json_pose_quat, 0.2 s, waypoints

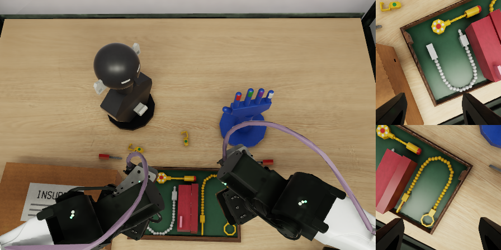R 165 -115 155, 30 18 -94, 46 -89 -3, 71. L 145 102 142, 35 -16 -92, -44 -90 -1, 53. Camera 6 -1 871, 40 -1 -92, -1 -100 1
{"right": {"position": [0.165, -0.115, 0.155], "rotation": [0.055, -0.956, -0.233, -0.171], "gripper": 0.071}, "left": {"position": [0.145, 0.102, 0.142], "rotation": [0.040, 0.955, -0.221, 0.192], "gripper": 0.053}}

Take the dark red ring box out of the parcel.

{"right": {"position": [0.165, -0.112, 0.156], "rotation": [0.088, -0.932, -0.321, -0.146], "gripper": 0.070}, "left": {"position": [0.144, 0.066, 0.120], "rotation": [0.038, 0.960, -0.128, 0.246], "gripper": 0.064}}
